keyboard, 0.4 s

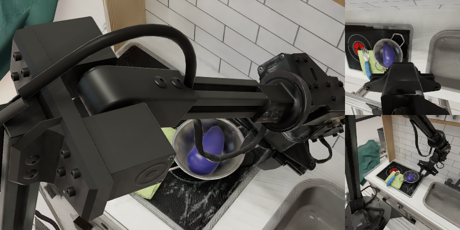R 101 555 275, -22 96 17, 76 28 -59, 21. Camera 653, 0 86 50, 100 0 0

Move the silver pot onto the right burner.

esc
